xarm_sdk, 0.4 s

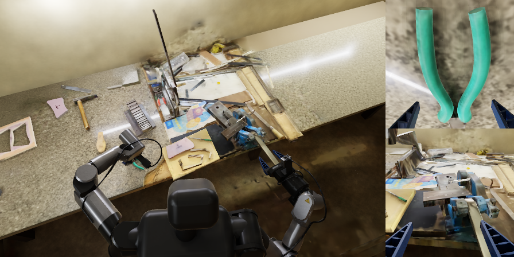R 345 -415 203, 89 37 -26, 38 -92 2, 76. L 466 291 21, 14 20 -97, -81 59 0, 75. Camera -106 -23 1255, 52 -3 -86, -7 -100 -1
right.set_servo_cartesian([345.2, -415.4, 203.0, 175.8, -75.1, 26.6])
right.set_gripper_position(641)
left.set_servo_cartesian([466.2, 291.3, 20.7, -180.0, 14.1, -126.3])
left.set_gripper_position(629)

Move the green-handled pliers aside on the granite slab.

right.set_servo_cartesian([345.3, -415.6, 203.2, 175.7, -75.0, 26.7])
left.set_servo_cartesian([467.7, 293.4, 11.1, -179.8, 14.1, -125.9])
left.set_gripper_position(637)
